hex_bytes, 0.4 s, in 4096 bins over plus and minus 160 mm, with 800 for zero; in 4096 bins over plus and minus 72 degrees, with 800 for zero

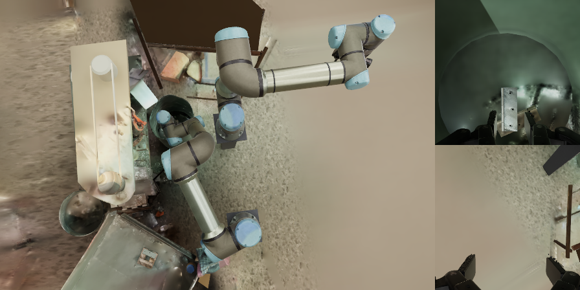R 545 1229 548, 0 100 0, -88 0 47, 88. L -280 1878 434, 2 100 8, -100 2 9, 37. Camera 2060, 0 99 16, 100 0 0

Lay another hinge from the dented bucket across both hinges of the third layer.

8008008008008008000008057F49B180080080092B
